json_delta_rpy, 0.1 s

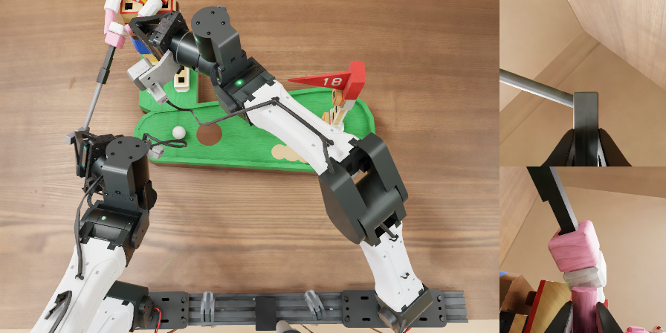R 477 219 267, 49 86 -11, -1 14 99, 15. L 295 325 199, 67 68 -29, -63 32 -71, 15. Camera 32 22 907, 28 1 -96, -1 -100 -1

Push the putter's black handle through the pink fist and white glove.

{"right": {"grip": 0.09}, "left": {"position": {"x": -1.2, "y": 2.2, "z": 0.0}, "rotation": {"roll": 0.3, "pitch": 0.3, "yaw": 0.7}, "grip": 0.00}}
